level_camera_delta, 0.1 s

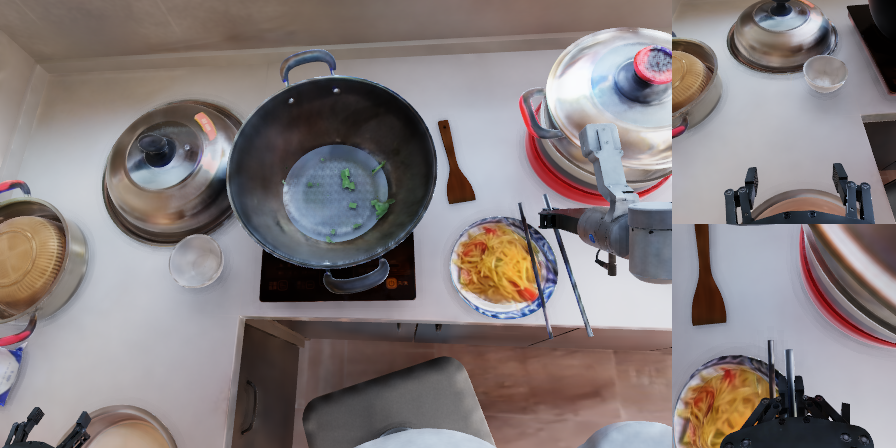R 264 776 281, -13 87 48, 99 10 9, 6. L -492 665 -42, 6 57 82, 100 -1 -6, 70. Camera 874, -12 93 34, 99 13 0

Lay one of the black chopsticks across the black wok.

R501487500501499503494
